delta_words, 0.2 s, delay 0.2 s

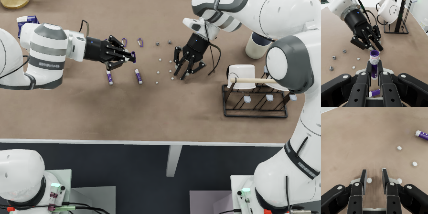R 84 977 566, -47 63 -62, -79 1 61, 29. L -93 864 570, 91 41 4, 5 0 -100, 12. Camera 998, 1 91 40, 100 -1 0

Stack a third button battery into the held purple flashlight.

R right 8 down 6 near 5 tipaway 2 ccw 2 tipright 1 close 1 L right 0 close 12
